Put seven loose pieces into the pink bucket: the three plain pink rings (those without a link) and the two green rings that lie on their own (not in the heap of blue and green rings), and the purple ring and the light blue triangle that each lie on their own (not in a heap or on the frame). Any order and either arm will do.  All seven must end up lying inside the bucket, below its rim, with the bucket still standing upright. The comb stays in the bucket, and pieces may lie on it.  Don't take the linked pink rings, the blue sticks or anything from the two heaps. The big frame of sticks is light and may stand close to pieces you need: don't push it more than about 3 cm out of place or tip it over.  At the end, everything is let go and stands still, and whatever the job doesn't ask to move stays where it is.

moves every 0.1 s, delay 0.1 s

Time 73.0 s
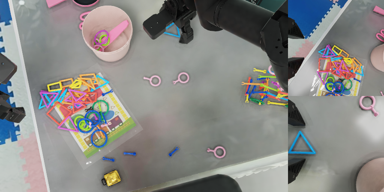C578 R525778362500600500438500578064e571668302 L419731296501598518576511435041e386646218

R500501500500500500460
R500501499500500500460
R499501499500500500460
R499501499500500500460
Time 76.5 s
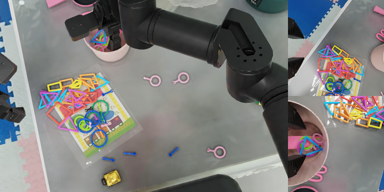C578 R473761351484599502456491589056e549665298 L419731296501598518576511435041e386646218

R502465502
R504452503
R511450507
R518454508
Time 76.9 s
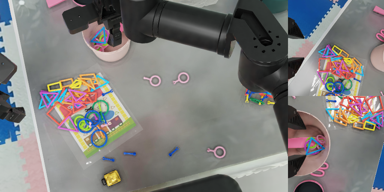C578 R475745351484599502456491589056e555659302 L419731296501598518576511435041e386646218

R522466508500500501540
R520474508500500501540
R516482506500500500534
R512486504500500500516
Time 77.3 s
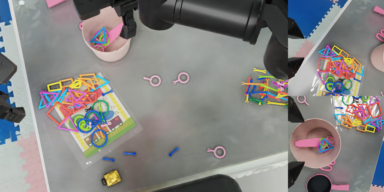C578 R483734354483599502456491589094e564653305 L419731296501598518576511435041e386646218

R508490503500500500506
R507493503
R504496501e504503500
R502498500e502504500
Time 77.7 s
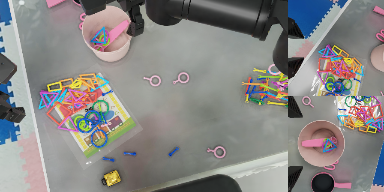C578 R486731355483599502456491589100e567651305 L419731296501598518576511435041e386646218

hold
hold
hold
hold
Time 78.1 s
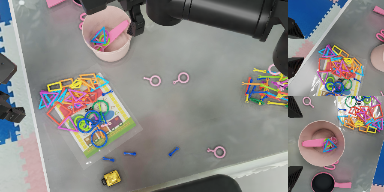C578 R486731354483599502456491589100e567652305 L419731296501598518576511435041e386646218

hold
hold
hold
hold
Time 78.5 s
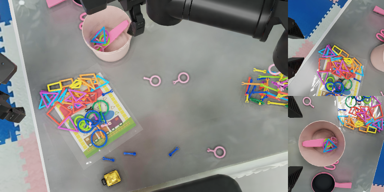C578 R486731354483599502456491589100e567652305 L419731296501598518576511435041e386646218

hold
hold
hold
hold
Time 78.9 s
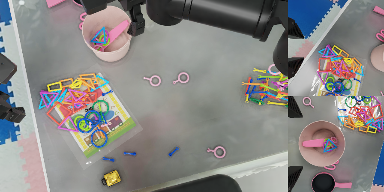C578 R486731354483599502456491589100e568652305 L419731296501598518576511435041e386646218

hold
hold
hold
hold
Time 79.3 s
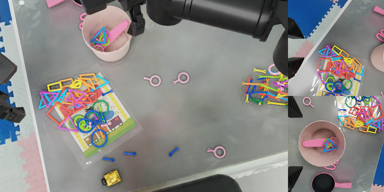C578 R486731354483599502456491589100e568652305 L419731296501598518576511435041e386646218

done
